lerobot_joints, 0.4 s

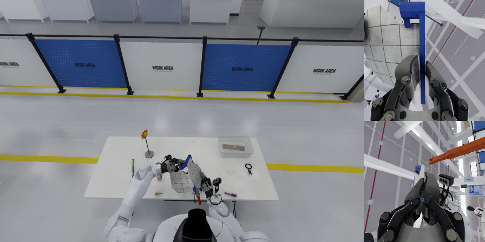R joints -87 -67 58 -104 47 -26 7, 442 -71 281, 84 41 37, 6 60 -80, 2. L joints 57 -60 -70 -101 -64 37 -40, 447 36 403, 25 -96 9, 47 20 86, 10. Camera -101 44 1323, 70 2 -71, 3 -100 0
{"right_j1.pos": -87.1, "right_j2.pos": -66.6, "right_j3.pos": 57.9, "right_j4.pos": -104.0, "right_j5.pos": 47.3, "right_j6.pos": -26.3, "right_j7.pos": 6.8, "right_grip.pos": 2, "left_j1.pos": 57.2, "left_j2.pos": -59.7, "left_j3.pos": -70.3, "left_j4.pos": -100.5, "left_j5.pos": -63.9, "left_j6.pos": 36.9, "left_j7.pos": -40.2, "left_grip.pos": 8}

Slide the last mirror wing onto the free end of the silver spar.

{"right_j1.pos": -87.1, "right_j2.pos": -66.6, "right_j3.pos": 57.9, "right_j4.pos": -104.0, "right_j5.pos": 47.3, "right_j6.pos": -26.3, "right_j7.pos": 6.8, "right_grip.pos": 0, "left_j1.pos": 57.0, "left_j2.pos": -59.2, "left_j3.pos": -70.3, "left_j4.pos": -99.2, "left_j5.pos": -63.6, "left_j6.pos": 36.3, "left_j7.pos": -41.7, "left_grip.pos": 20}
